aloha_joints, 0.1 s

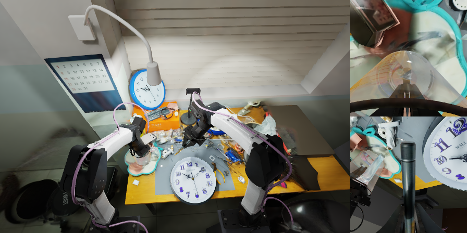R joints 26 106 93 -72 -32 70, 291 -44 184, -15 52 -84, -70 -66 -28, 9. L joints -16 102 68 -48 4 29, 327 176 68, 10 -11 -99, -71 -70 0, 6. Camera -66 27 822, 65 -4 -76, -6 -100 0
[-0.286, 1.789, 1.183, -0.835, 0.074, 0.499, 0.06, 0.454, 1.847, 1.631, -1.248, -0.561, 1.230, 0.10]

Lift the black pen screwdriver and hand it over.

[-0.286, 1.789, 1.183, -0.835, 0.074, 0.499, 0.03, 0.453, 1.869, 1.650, -1.250, -0.583, 1.229, 0.07]
